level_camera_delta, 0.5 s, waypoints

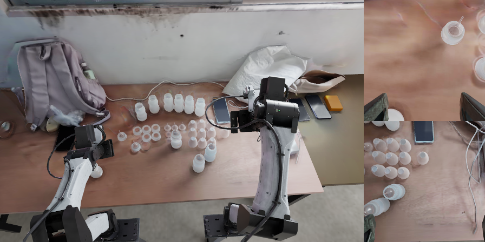R 216 608 393, 0 88 48, 100 -2 4, 98. L -339 811 402, -11 83 55, 98 1 19, 65. Camera 933, -1 83 55, 100 1 0

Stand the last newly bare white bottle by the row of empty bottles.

R500500500500500500500 L460458411510471504501
